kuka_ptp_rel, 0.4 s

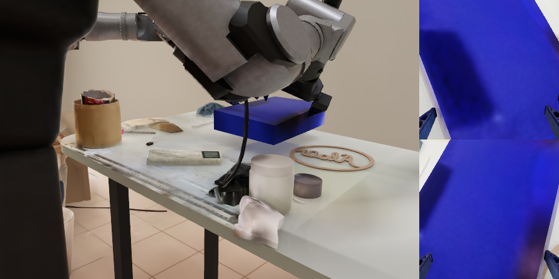R joints -48 -26 9 -75 -57 65 -94, 579 -87 106, 54 56 -63, 45 -82 -35, 103. L joints -58 41 -44 -77 69 43 68, 571 33 103, 53 -56 -64, -37 -83 42, 103. Camera -214 -641 283, 67 69 -27, 72 -69 1

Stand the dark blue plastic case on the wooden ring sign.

R: PTP_REL {A1 2.41, A2 -4.66, A3 -3.70, A4 0.42, A5 -5.49, A6 2.18, A7 -5.54}
R: GRIP(103.3)
L: PTP_REL {A1 -3.52, A2 -6.34, A3 -2.37, A4 1.78, A5 -7.69, A6 0.68, A7 -8.10}
